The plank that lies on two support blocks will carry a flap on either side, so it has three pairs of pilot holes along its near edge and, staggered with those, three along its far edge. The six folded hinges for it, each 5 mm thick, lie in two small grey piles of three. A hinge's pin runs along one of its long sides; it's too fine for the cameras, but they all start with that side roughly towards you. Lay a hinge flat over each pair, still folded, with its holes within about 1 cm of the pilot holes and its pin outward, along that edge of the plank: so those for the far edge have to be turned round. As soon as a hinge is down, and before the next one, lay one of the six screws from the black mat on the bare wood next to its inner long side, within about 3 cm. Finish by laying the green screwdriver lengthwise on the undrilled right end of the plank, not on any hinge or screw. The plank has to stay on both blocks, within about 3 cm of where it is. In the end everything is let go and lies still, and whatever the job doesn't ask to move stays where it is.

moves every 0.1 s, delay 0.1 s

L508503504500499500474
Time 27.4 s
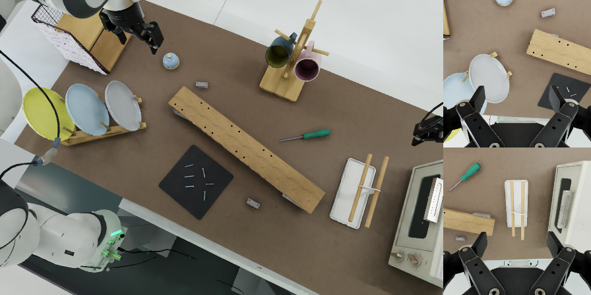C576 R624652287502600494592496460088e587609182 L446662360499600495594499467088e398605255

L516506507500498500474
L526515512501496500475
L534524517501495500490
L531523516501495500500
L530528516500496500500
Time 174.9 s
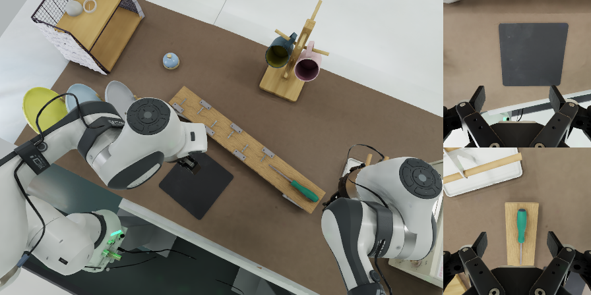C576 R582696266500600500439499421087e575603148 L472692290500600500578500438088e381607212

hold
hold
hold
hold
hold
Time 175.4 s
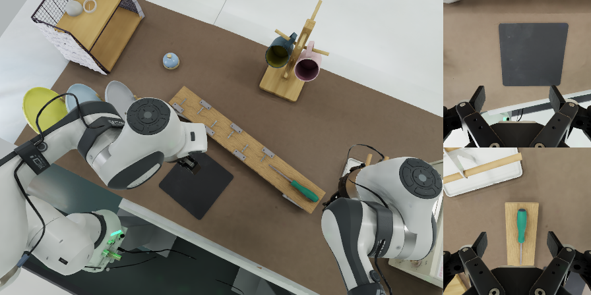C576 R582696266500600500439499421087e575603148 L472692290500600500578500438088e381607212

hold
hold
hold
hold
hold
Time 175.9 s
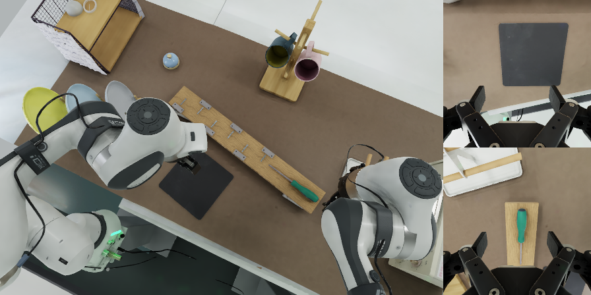C576 R582696266500600500439499421087e575603148 L472692290500600500578500438088e381607212

done
